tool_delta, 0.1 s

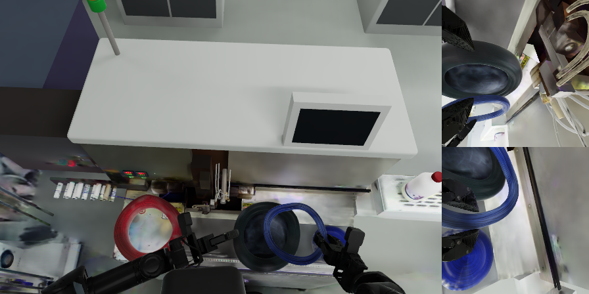R 383 1183 245, -3 77 64, 97 18 -18, 32. L 42 1182 252, 74 56 39, 58 -81 5, 80. Camera 1342, 0 88 47, 100 1 0

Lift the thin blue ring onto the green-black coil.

R495483502501499500468 L500500500500500500499
